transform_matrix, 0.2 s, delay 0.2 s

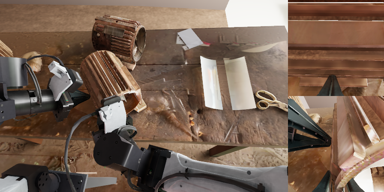R 200 157 134, 71 65 -28, 59 -76 -28, 15. L 245 215 140, 48 -57 -66, -78 -63 -2, 0. Camera 52 -1 554, 45 9 -89, 10 -99 -5
right matrix: 0.395 0.586 0.707 0.200 -0.032 -0.761 0.648 0.157 0.918 -0.278 -0.282 0.134; gripper: 0.015
left matrix: 0.409 -0.776 0.481 0.245 -0.521 -0.631 -0.575 0.215 0.749 -0.016 -0.662 0.140; gripper: 0.000

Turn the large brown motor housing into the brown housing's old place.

right matrix: 0.374 0.584 0.720 0.219 -0.043 -0.765 0.643 0.114 0.926 -0.271 -0.261 0.144; gripper: 0.000
left matrix: 0.448 -0.738 0.504 0.241 -0.469 -0.674 -0.570 0.195 0.761 0.019 -0.648 0.140
